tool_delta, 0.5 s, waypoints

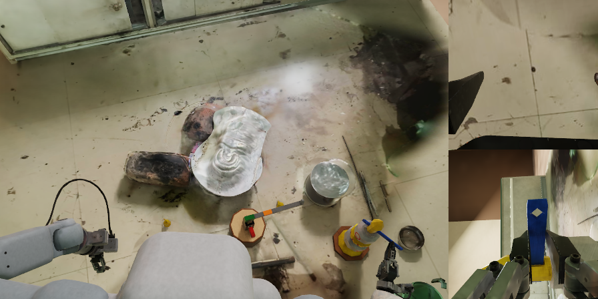R 578 1230 265, 32 0 95, 0 100 0, 18. L -387 1342 255, 17 98 3, 12 1 -99, 101. Camera 1476, 1 89 45, 100 -2 0

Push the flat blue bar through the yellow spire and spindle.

R468499516500500500482 L501500500500500499499
